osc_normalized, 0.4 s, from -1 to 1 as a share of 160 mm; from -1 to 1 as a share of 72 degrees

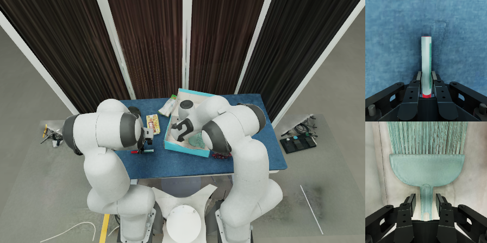R 465 4 27, 1 0 -100, -98 20 -1, 34. L 349 274 23, -10 0 -99, -99 -11 10, 14. Camera -149 8 1164, 53 2 -85, 2 -100 0

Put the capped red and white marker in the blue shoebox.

[-0.001, -0.015, 0.511, 0.004, 0.001, 0.010, 0.20, 0.003, -0.007, 0.156, 0.000, -0.001, -0.010, 1.00]
